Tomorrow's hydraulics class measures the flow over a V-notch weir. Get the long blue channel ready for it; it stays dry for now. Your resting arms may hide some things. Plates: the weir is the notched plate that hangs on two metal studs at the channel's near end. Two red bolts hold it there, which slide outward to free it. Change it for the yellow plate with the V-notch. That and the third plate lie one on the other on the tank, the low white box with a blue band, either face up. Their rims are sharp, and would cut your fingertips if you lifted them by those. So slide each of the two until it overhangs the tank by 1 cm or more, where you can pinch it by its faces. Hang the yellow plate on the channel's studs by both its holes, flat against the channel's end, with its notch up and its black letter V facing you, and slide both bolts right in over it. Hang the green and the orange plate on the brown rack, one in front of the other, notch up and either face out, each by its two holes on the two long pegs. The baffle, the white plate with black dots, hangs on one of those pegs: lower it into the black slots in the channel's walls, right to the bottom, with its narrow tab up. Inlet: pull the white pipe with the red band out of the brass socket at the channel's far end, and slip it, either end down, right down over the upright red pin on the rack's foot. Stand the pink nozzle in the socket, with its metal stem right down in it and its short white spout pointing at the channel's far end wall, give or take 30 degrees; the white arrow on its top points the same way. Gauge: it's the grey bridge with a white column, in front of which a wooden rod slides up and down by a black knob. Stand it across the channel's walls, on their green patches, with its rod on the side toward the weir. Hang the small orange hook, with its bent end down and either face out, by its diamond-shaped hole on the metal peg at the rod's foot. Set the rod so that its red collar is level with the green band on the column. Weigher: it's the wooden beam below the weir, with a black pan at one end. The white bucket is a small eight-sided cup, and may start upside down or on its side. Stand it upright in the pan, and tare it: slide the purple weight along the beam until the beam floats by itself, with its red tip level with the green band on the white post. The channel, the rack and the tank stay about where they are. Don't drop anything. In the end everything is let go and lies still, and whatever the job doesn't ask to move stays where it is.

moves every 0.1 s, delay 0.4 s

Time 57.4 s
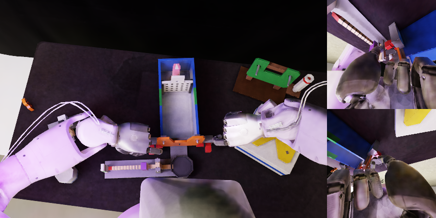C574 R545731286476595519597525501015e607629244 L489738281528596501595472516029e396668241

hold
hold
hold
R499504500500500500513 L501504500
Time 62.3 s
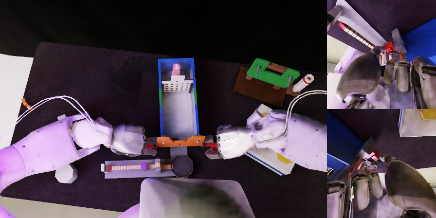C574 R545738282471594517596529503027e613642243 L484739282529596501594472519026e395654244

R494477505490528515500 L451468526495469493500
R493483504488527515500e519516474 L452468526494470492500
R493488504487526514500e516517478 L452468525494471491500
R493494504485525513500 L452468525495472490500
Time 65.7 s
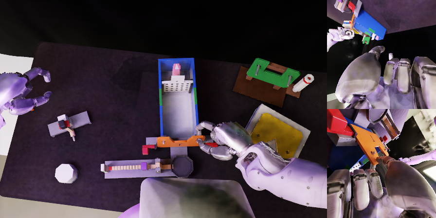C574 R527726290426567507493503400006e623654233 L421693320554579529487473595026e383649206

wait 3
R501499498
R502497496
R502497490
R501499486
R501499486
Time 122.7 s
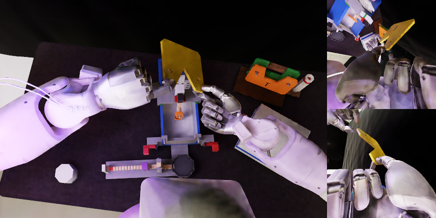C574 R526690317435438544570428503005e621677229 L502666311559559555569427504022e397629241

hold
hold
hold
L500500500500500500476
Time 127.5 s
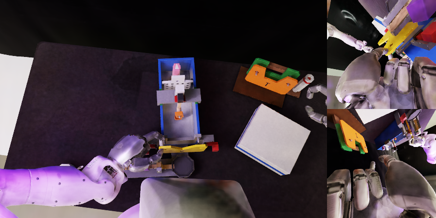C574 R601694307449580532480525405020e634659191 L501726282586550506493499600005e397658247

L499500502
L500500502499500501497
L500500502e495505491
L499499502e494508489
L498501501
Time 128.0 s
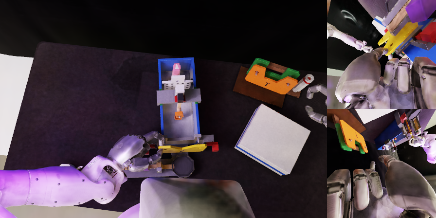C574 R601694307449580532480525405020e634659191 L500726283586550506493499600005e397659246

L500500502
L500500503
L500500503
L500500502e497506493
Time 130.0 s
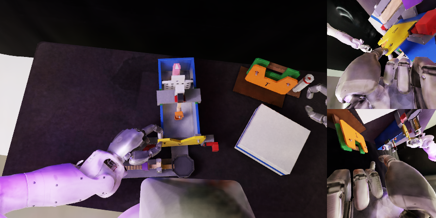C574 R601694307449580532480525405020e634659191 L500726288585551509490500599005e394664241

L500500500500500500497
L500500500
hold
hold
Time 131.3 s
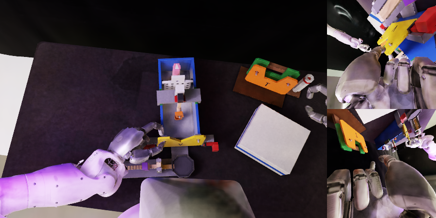C574 R601694307449580532480525405020e634660192 L500726289585551510489499599020e394665239

R455545488508477484505 L481490497503504503500
R455543487508477483500 L481490496506508505500
R456537487507476481500 L485494496511516510500
R458531487507476478500 L490498495516523515500
R460526486507475479500 L491500494518524516500
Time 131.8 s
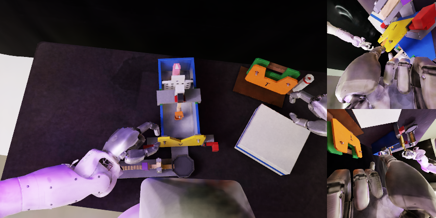C574 R589707305456585528506534406027e633661196 L495723288585552508492498600020e391662236

R462523485506474480500 L490500494517524515500
R464522481506472483500 L490499494517524516500
R466521478505469487500 L490499494518524516500
R469520476504468491500 L490500494518524516500
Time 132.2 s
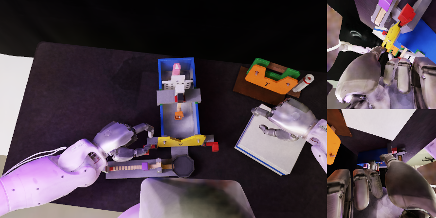C574 R570721299474594524549534420027e632664206 L490721286575566498524477594020e389657231

R471519475503467494500 L490501495517523516500
R472520474502467495500e484473541 L494511496516524515500
R473519475503467494500 L498521496516526515500
R486509487502481496500 L503535497515527514500
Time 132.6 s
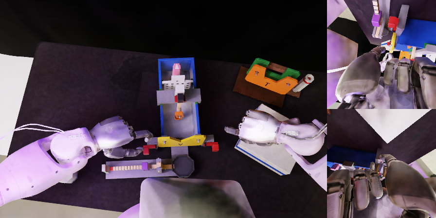C574 R556730291484596522585525453027e629664218 L486722283556583494562464570020e389654232

R496502497500495499500e492484513 L506545498514527514500
Re496488506 L505528498508516508500
L503507499501504502500
hold
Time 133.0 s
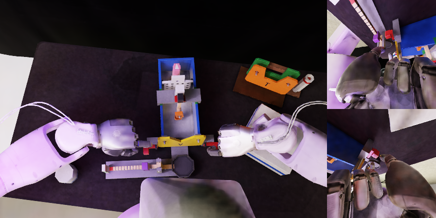C574 R545738282483597517598519492027e624658231 L484731282535594499589467532020e391654238

hold
hold
hold
R500505501 L501504500500500500508
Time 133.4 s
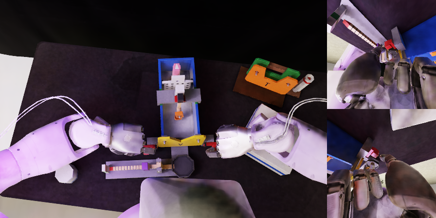C574 R545738282483597517598519492027e622655234 L485738281528596501594472518020e396656245

R499510502 L502509500500500500508
R498512501 L503511500
R497511501e489490513 L504512500
R498511502e487486515 L504512500e507496511
R498511503 L504511499e508495512
R499507501 L502505501
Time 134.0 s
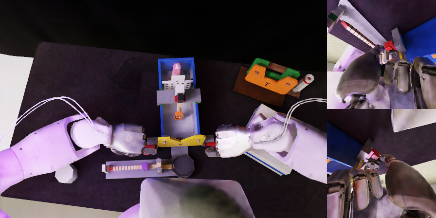C574 R545741282482597517598519492027e621655236 L486741281528596501594472518027e397657246

R500502499
hold
hold
hold
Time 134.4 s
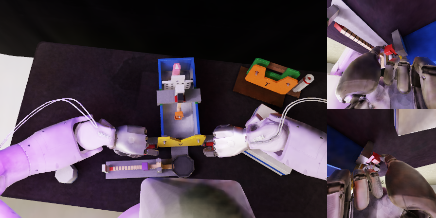C574 R544745283482597517598519492027e618653240 L487745281528596501594472518027e399657249

hold
R500500500500500500483 L501500500500500500482
R500500500500500500483 L501500500500500500482
R500500500500500500493e496492504 L500500500500500500493
Re496492504 L500500500501500500495
L500500500501500500495
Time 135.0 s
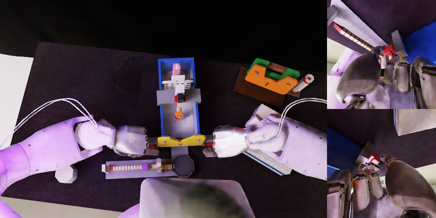C574 R544745283482597517598519492020e618652240 L487745281528596501594472518019e399657250

L500500500500500500495
R500500500500500500506 L500500500500500500505
hold
R497500500 L503500500
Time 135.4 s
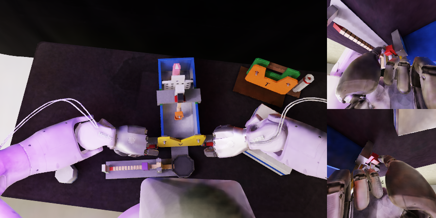C574 R544745283482597517598519492017e617651241 L487745281528596502595472517018e399657250

R493500500 L506500501
R492500500e489489510 L508500501
R492500499e486485512 L508500501
R493500499 L507500501e507493509
R493500500 L507500501e508492510
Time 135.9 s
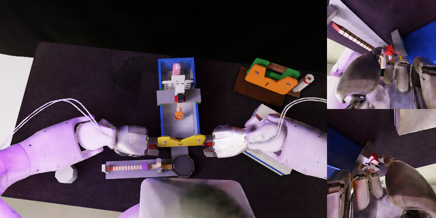C574 R543745283482597517598519493017e616650242 L488745281528596502595472517018e400657251

R495500500 L505500500
R497500500e489489508 L503500500
Re490489507
hold
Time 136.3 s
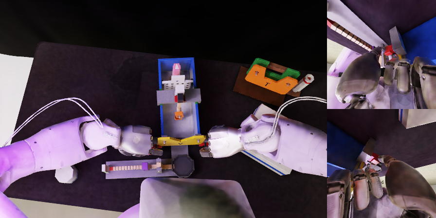C574 R540745283482597517598519493017e612646245 L491745281528596502595472517018e402656253

hold
hold
hold
R499500500
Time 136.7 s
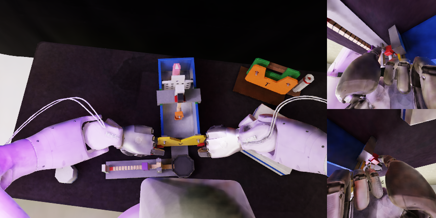C574 R539745283482597517598519493017e610644247 L492745281528596502595472517018e403655254

hold
Re496496503
Re496496503
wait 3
R499500500500500500514 L500500500500500500514
R499500500500500500514 L500500500500500500513
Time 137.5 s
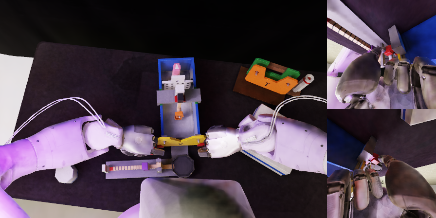C574 R539745283483597517598519493017e609643248 L492745281528596502595472517018e403655254

R499500500500500500509 L501500500500500500507
hold
hold
hold
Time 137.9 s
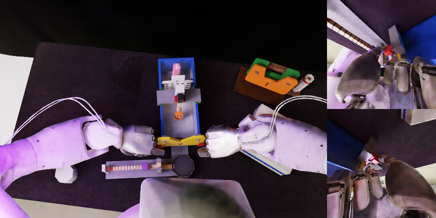C574 R539745283483597517598519493026e609643248 L492745281528596502595472517026e403655254

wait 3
R502493499 L497492500
R503485497 L495485500
R504482497 L494482500
R504482498e500480494 L495482500
R503489499e497485498 L497489500e498490498
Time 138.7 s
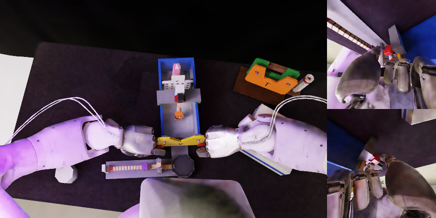C574 R539744282482597517598519493027e609642247 L492744281528596501595472517026e402655253

R501496500 L499497500e501493501
hold
hold
hold
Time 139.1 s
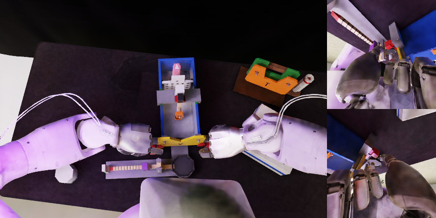C574 R540737281483597517598519493027e610637245 L490738281528596502595472517026e400652251

R513493504497511508500 L477486492498488501540
R526486509495522516500 L453473484495477503540
R531484511494526518500 L442476484493472504535
R531484510494526519500 L441481483492471504517
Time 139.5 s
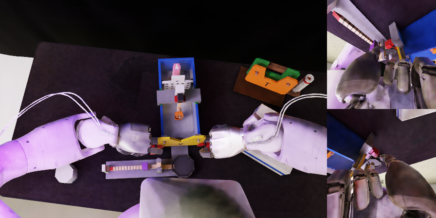C574 R540737281483597517598519493027e612637242 L490737281528596502595472517026e397650246

R531484510494526519500 L438493484489470504508
R531484510493526518500 L437504486486470504500
R530483510494526518500 L438512486485470504500
R530483510494526518500e519525453 L438515485486470504500
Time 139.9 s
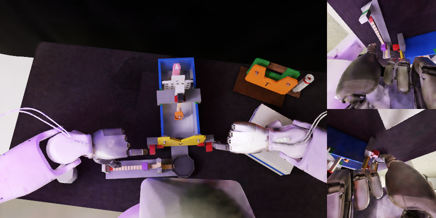C574 R552730285464591519581541458027e622641230 L468728275521598502583481553079e386648222

R532480512493526518500e515528450 L441521485487471504500
R534478514492526518500 L443527485488473504500
R537471518490524516500 L445531485489474504500e502491491
R540464521489523514500 L446533485490474505500e500490499
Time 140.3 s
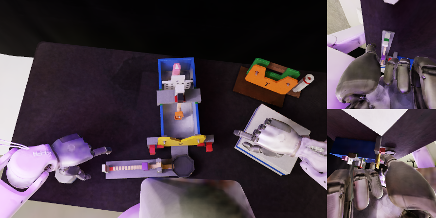C574 R565723289449581529545554428027e631649211 L441732270516598489551501586079e383650197

R541461524488520509500 L470519490494486503500
R542462525486517505500 L494505497498497500500
R541463527485514501500
R540464528484512499500e504477518
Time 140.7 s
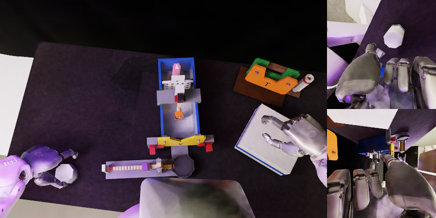C574 R581711296443573538503548412028e633660193 L416745265515597480513518597079e384649189

R523479516491506498500
R505496504497501499500
hold
hold
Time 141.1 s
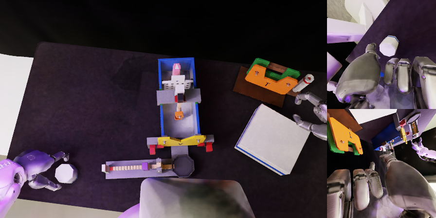C574 R600695307448578534480527406028e633664189 L415746265516596479510520597079e384648190

hold
hold
L500506500
L501512501500501500500
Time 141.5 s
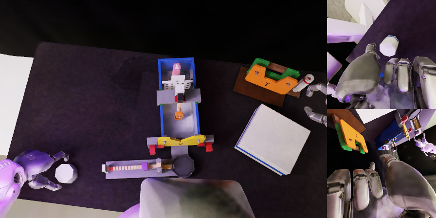C574 R601694308449580532479525405028e633661191 L415746265516596479510520597079e384649191

L501513501
L501512501501501501500
L502511500
L502511500
L501506500
hold
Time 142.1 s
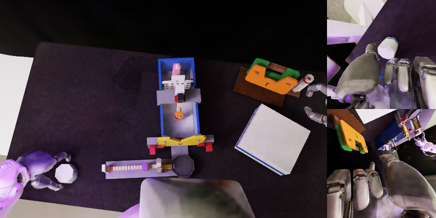C574 R601694308449580532479525405028e633661191 L415751265515597479511520597079e384649194

hold
hold
L500500500500500500467
L500500500500500500467
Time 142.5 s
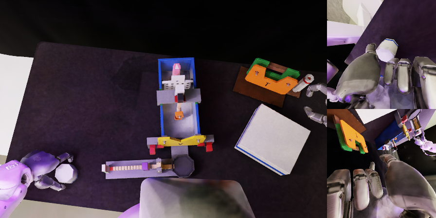C574 R601694308449580532479525405028e633661191 L416754265515597479511519597079e383649197

L500500500500500500487
L500500500500500500490
L500500500500500500490
L500500500500500500490
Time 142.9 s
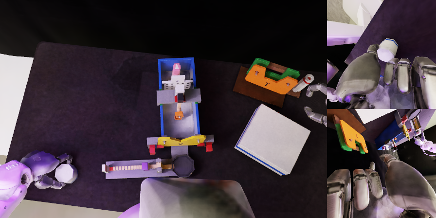C574 R601694308449580532479525405028e633661191 L416754265515597479511519597061e383649196

R500500500500500500494 L500490500
R500500500500500500494 L500479500
L508470506500504503490
L517464512500508505490
L531463521500515509490
L541464529500520513490
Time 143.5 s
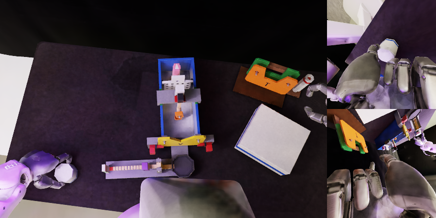C574 R601694308449580532479525405023e633661191 L416749265515597479511519597061e384649195

L546465532501521514490
L546465531501521514490
R472499506503502504500 L548467531502517510490
R445498512505505508500 L550469531504513506490
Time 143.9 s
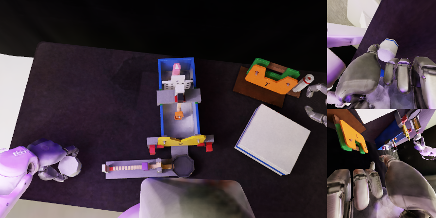C574 R601694308449580532479525405023e633661192 L428734273497597478528522593061e384648199

R436499512505505509500 L553474530506505499490
R437499512505505509500 L555478530507499493490
R436499513505505509500 L555480529508496491490
R436499513504505509500 L555480529509495490490
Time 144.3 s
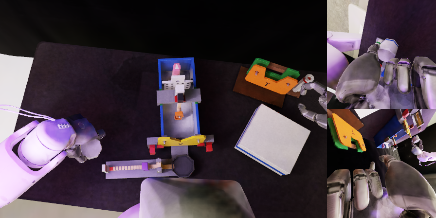C574 R590693311446575538474528407023e633658196 L449720285478596485547524585061e385647221

R435499513504505509500e482489554 L555480529509494487490
R434499512505505509500e476497556 L555479529509494485490e516507530
R443497507499501518500 L545479524508492478490e507512513
R451494502494498527500 L536480519508490471490
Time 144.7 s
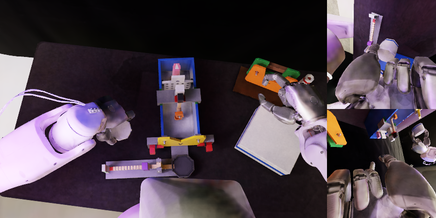C574 R563692318440564548462530413023e631650212 L473711297491599495544508589061e391646237

R471493498490496530500 L525481517508488469490
R485494493488493530500 L519483514507489468490
R493493493487492530500 L517484513506490468490
R493493493487492530500 L518483512506490468490
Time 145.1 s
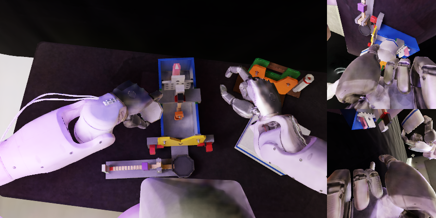C574 R540690323427546551452519414023e625651229 L493702307524597508531484594061e395649245

R494493493487493531500e500526495 L517484511506490468490
R493493492486493531500e499525496 L516485510505492467490
R493494492486492530500 L514487508502495466490
R493493492487492530500 L511489505501498466490
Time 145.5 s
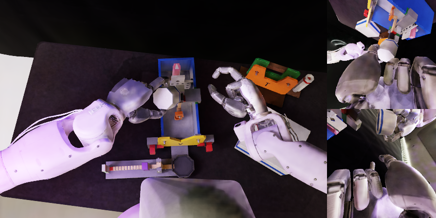C574 R534687320408514535462482409023e624661230 L502694313564573522504468595061e395655243

R493493492487492531500 L509490503500500466490
R492494492487492531500 L507492501499502466490
R492494492487493530500 L507492501500502466490
R492493492487493530500e490530497 L507492501499502466490
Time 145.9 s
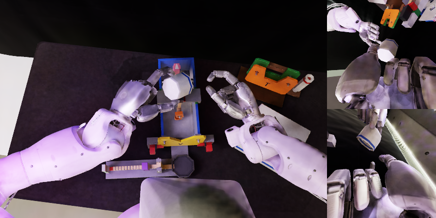C574 R531684317407475526489453412023e623671229 L507687316590532530479470593061e398666246

R495496496493495517500e494522495 L504496500499502481490e516536492
R499501499498499504500 L502500499500501496490e505515494
hold
hold
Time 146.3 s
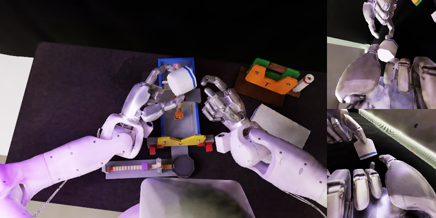C574 R528681314425439523524441423023e620678230 L510683317595485527471486595060e404680246

hold
hold
R494493503499499499500
R487487506
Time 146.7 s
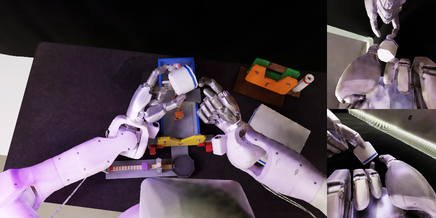C574 R527681313427436524527441424023e619682230 L511683317595481526471488595060e407686244

R487487505
R489490503e494508502
R489491503e494511501
R490493502
R494496501
R498499500
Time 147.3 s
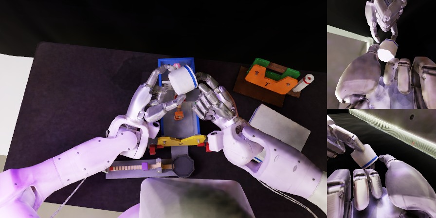C574 R523676316426437524527440424023e617682232 L511683317595481526471488595060e407687244

hold
hold
R500500500500499499478
R500500500500499499478
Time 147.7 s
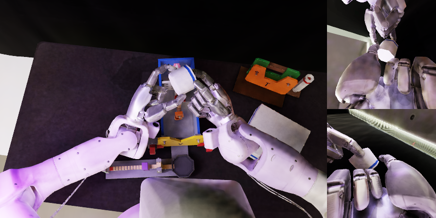C574 R520674316426437524527440425023e616684233 L511683317595481526471488595060e407687244

hold
hold
hold
hold
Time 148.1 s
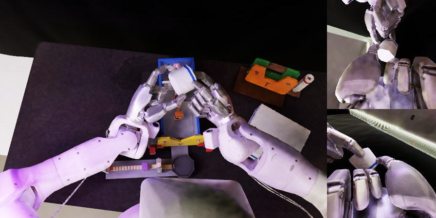C574 R520674316425438523527440425002e616684233 L511683317595481526471488595060e407687244

L500500500500500500524
L500500500500500500524
L499500500500500500515
Le501507495
Le502507495
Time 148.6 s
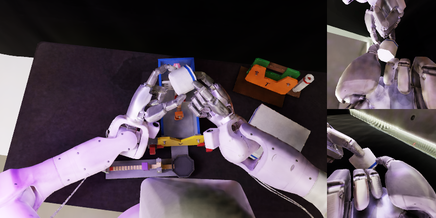C574 R520674316425438523527440425001e616684233 L511683317595481526471488595065e407687244

hold
hold
hold
L493502495
